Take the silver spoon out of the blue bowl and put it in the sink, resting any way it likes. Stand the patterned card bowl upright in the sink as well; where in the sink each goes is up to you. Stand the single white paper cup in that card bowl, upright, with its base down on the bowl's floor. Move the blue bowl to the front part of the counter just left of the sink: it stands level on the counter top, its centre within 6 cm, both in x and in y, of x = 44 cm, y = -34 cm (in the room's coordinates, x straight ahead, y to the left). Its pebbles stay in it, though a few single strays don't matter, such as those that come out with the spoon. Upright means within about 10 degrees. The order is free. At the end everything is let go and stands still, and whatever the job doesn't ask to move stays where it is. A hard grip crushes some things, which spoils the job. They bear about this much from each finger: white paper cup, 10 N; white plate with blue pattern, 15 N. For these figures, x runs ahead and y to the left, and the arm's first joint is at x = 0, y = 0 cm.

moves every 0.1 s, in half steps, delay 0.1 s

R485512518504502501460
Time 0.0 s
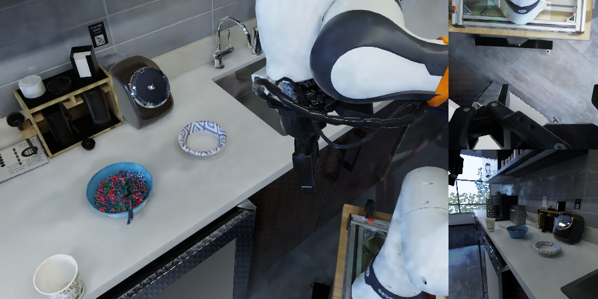C547 R541630353524596486475493404088e636577330

R467526535508502499460
R451538554514504501460
R443548565516504499460
R440550570516506499465
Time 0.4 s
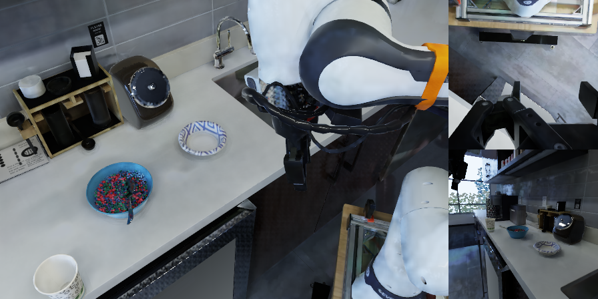C547 R535635358523597491474497403057e632576331

R455536555513506498474
R455534555513506498483
R452534560516506499493
R445538567518508499500
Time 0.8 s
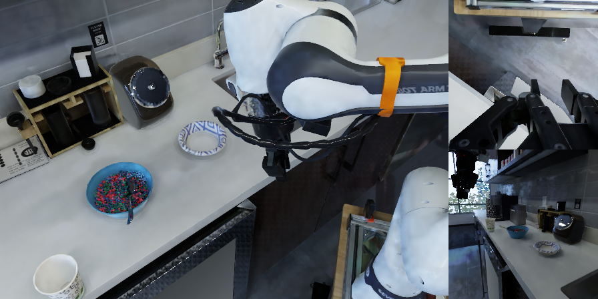C547 R528641366524597496473503404030e625573332

R456528553514506499500
R453530555514506499500
R448530560516506499500
R441534568518508499500
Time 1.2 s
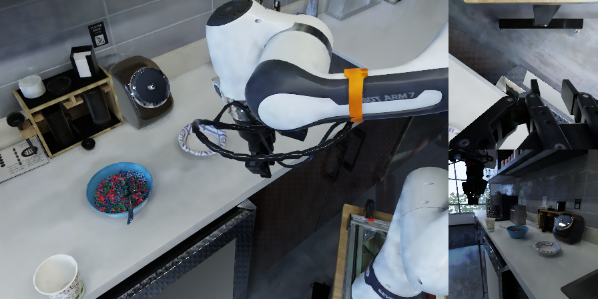C547 R522647373523597502471509405030e619570334

R451524554516506499500
R449526556516506499500
R444528561516506499500
R437532568518508499500
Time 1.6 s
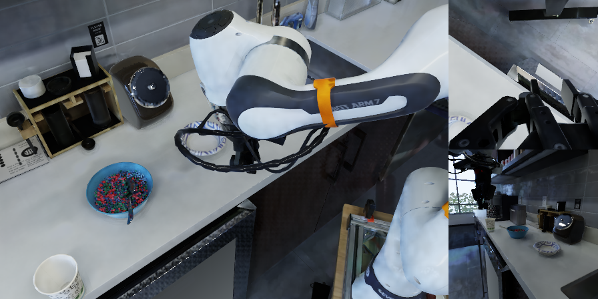C547 R515653381523597508469515406030e611569336

R449524556514506499500
R447528557516506499500
R442530561516506499500
R437534568518508499500
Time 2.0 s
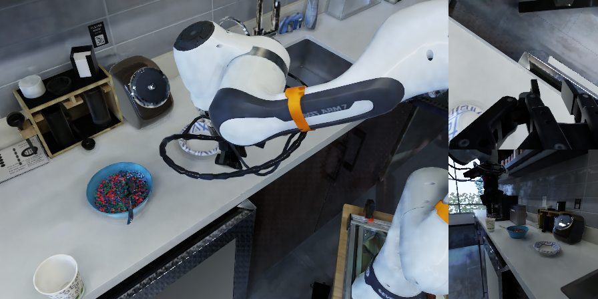C547 R508658389523596514467521408030e603567339

R447524555514506501500
R445528557516506499500
R442530563518506499500
R435534567518506499500
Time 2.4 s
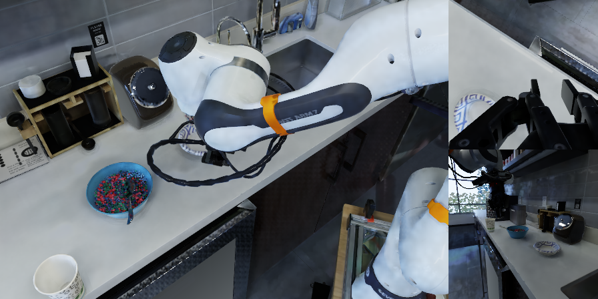C547 R501664396524595520465528410030e594567342

R448526553514506501500
R445530557514506501500
R440530562516506501500
R434534569518506501500
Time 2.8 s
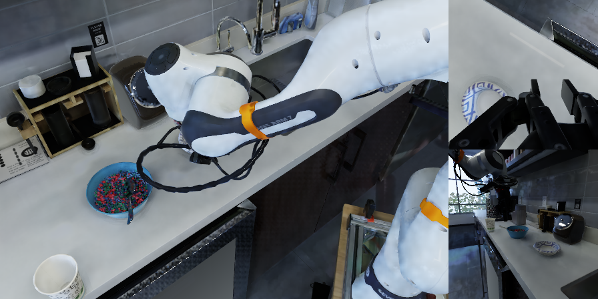C547 R495669404524594526464533413030e585568346

R445526555514506501500
R443530557514506501500
R438532562516506501500
R433536569518506501500
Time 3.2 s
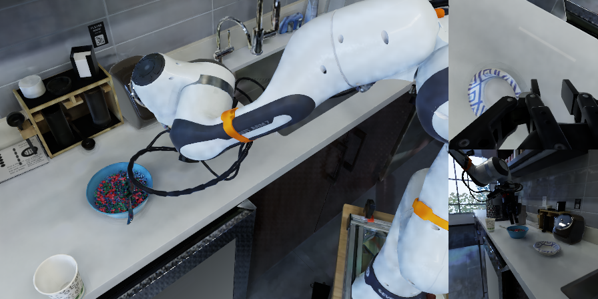C547 R488674411525592532462539416030e576571350

R445528557514506501500
R445534559514506501500
R441536565516506501500
R436542572520506502500
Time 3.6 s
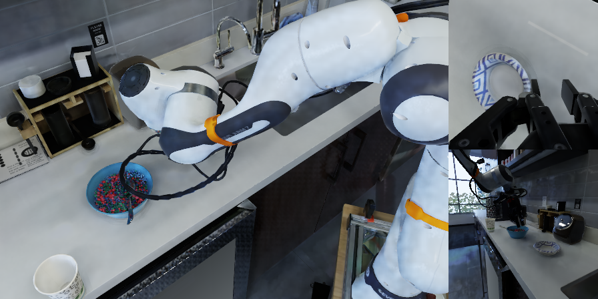C547 R481680418526589537461545420030e568574354

R448532560516506503500
R459542560512506502500
R467544559510504502500
R473546560510504502500
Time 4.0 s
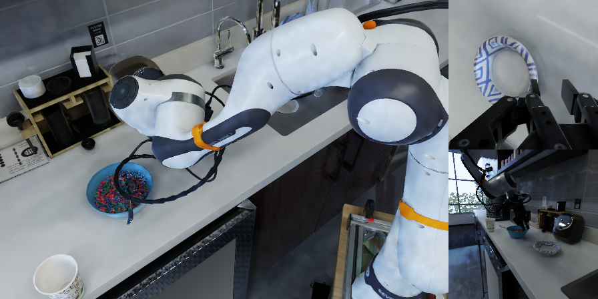C547 R476687425526587542459549423030e560579358

R475542557510504502500
R478532545508502501500
R483526538508502503500
R488520532506502503500
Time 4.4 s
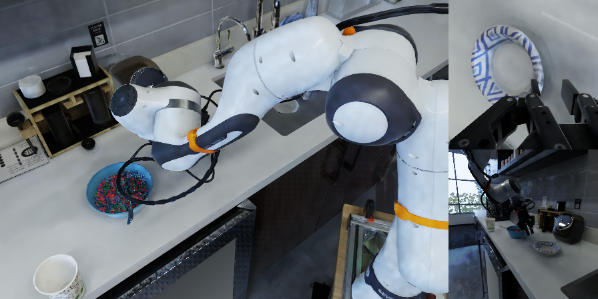C547 R474693431527586544459551425030e555582360

R493516529
R493514527
R493512525
R493512525
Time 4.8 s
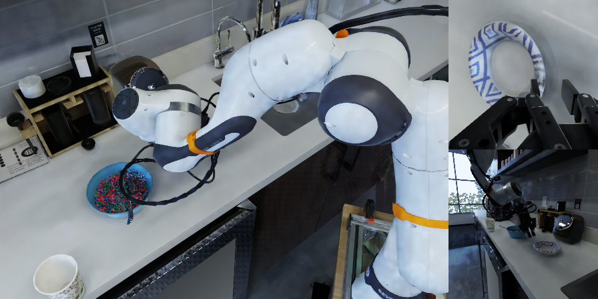C547 R474697433527586544458551425030e554583362

R493512525
R494510523
R492506521
R493502517
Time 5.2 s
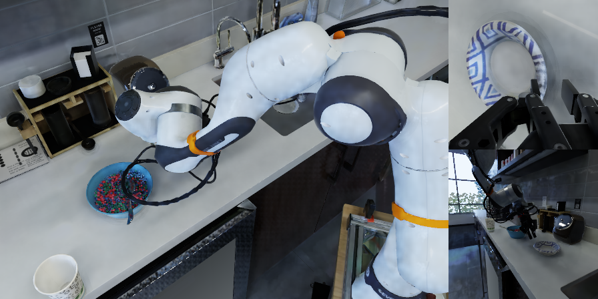C547 R475699434527586544458551425030e553584362

R491498517
R491496515
R491496515
R491496515
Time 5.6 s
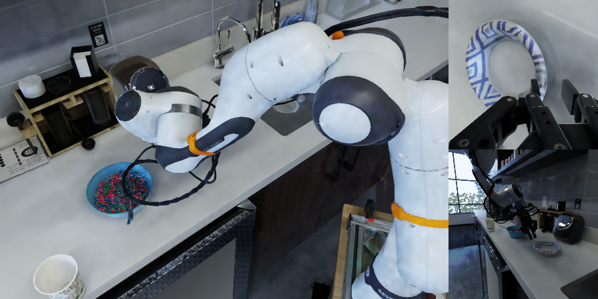C547 R474699435527586544458552425030e553584363

R494498513
R496500509
R497500504
hold
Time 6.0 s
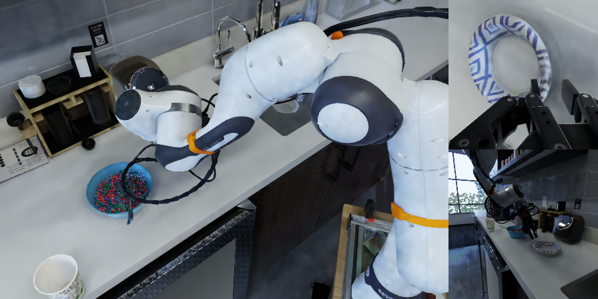C547 R474698436526585545457552426030e552585363

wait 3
R505516507
R510530514
R511536516
R513540517
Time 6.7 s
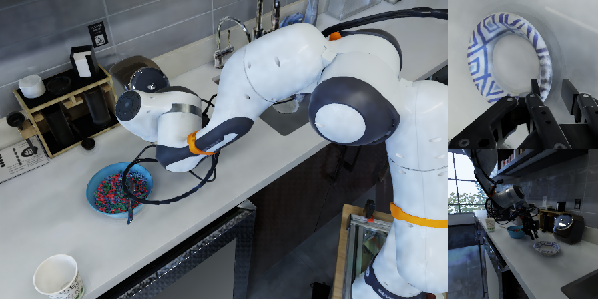C547 R474701438526585545457552426030e551586364

R514536515
R512528512
R512522510
R511516508
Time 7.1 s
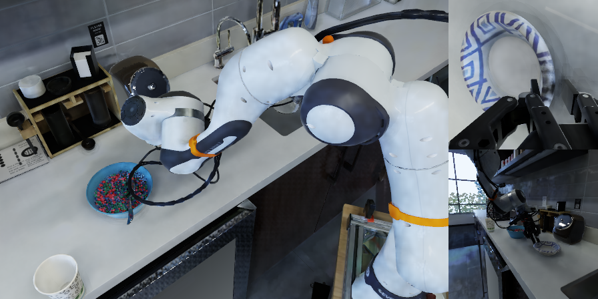C547 R475706440526585545457552426030e550588366

R509516506
R511516506
R511518506
R511514506
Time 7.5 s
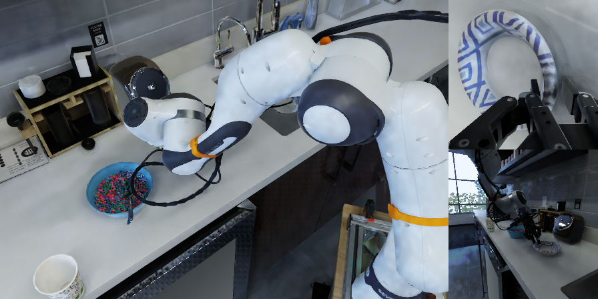C547 R475708441526585545457552426030e549589366

R510510502
R508504499
R506502499
R506500499
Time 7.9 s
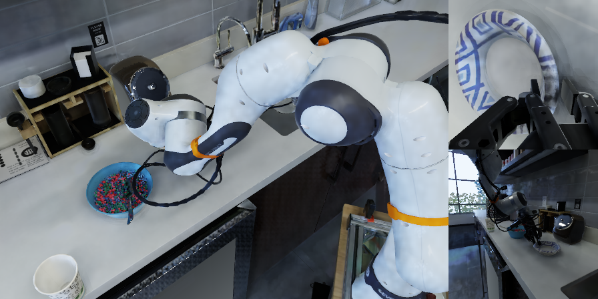C547 R476709442526585545457552426030e549589367

R506500499
R506500499
R507500497
R507500497
R505498497
R502496498
R502496498
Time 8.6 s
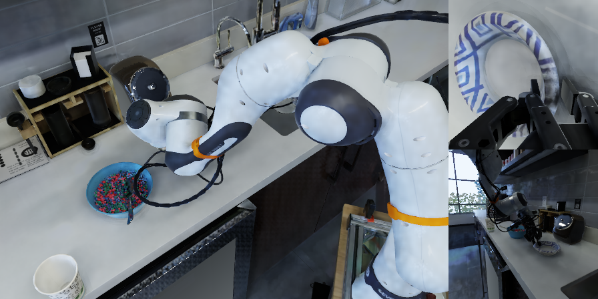C547 R476710442526585545457552426030e549589367

R502494498
R502494498
R502496498
R502496498
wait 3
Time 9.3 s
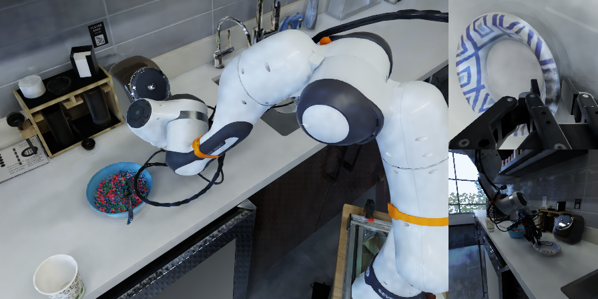C547 R477709442526585545457552426030e549588367

hold
hold
R500502500500500500484
R500502500500500500484
R500502500500500500487
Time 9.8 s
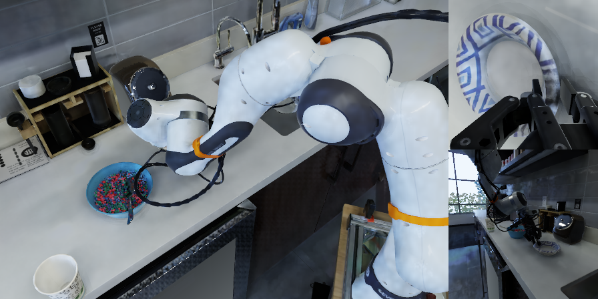C547 R477709442526585545457552426018e549588367

R498500500
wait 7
R498492500
R498484500
R498464500
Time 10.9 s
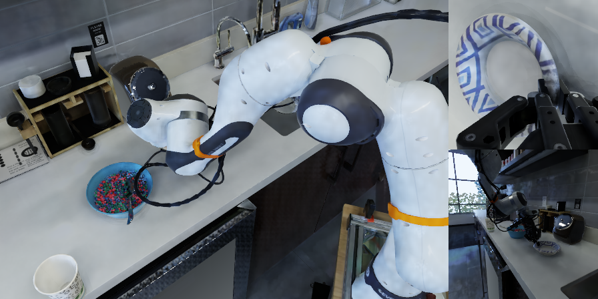C547 R477709442526585545457552426015e550588366

R500448500
R502438498
R507434497
R509452494497500493500
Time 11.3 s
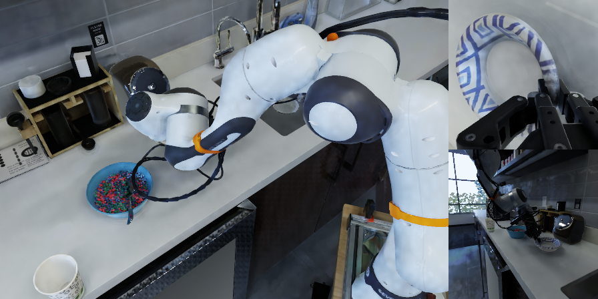C547 R475702443524585547456553427015e552586365

R510472490495500493500
R508490487495500493500
R507500485493500493500
R507502485493500493500
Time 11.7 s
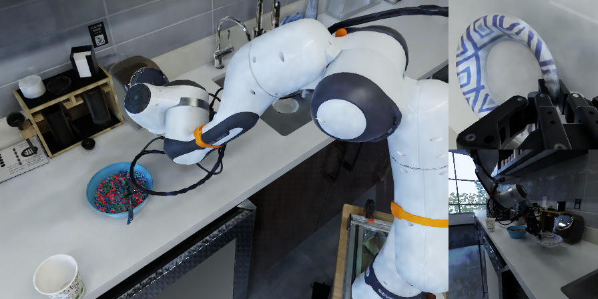C547 R476698444524585548456553428015e553585365

R507500485493500493500
R504500489495500495500
R501498494
R498496498
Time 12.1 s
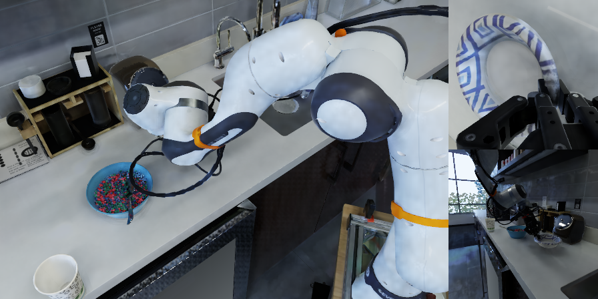C547 R477699442526585546458552426015e553585364

R498496502
R498496502
hold
hold
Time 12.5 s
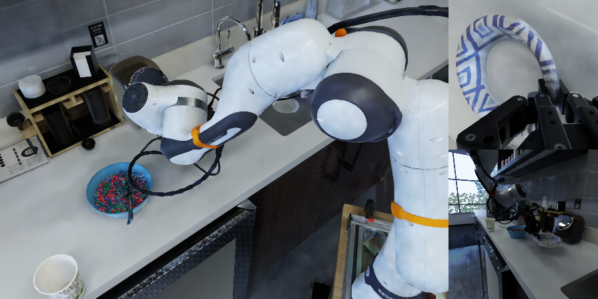C547 R477698442526585545458552426015e554584365

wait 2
R523502516500502500500
R545502533500506500500
R568502549500508500500
R585502558500508502500
R593502558500508502500
